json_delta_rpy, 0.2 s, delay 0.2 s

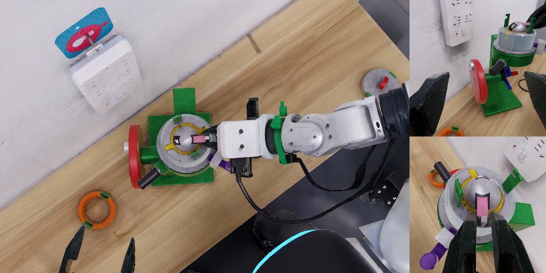R 257 -47 251, 57 62 -54, 81 -53 24, 10. L 225 167 244, 62 -78 -5, -78 -62 1, 69. Camera 127 59 1050, 17 -12 -98, -60 -80 0

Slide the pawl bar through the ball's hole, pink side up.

{"right": {"position": {"x": -0.2, "y": -0.6, "z": -1.0}, "rotation": {"roll": 0.3, "pitch": 0.1, "yaw": -0.2}, "grip": 0.28}, "left": {"grip": 0.88}}
